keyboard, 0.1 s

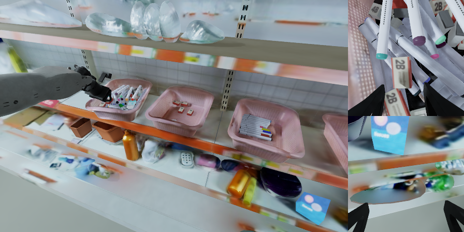R 572 747 197, 51 61 60, 82 -14 -55, 89. L -345 454 766, 13 81 57, 91 13 -38, 46. Base. Head 33 36. Camera 546, 1 59 80, 100 -1 0

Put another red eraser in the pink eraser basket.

R> x1 L> a3 w2
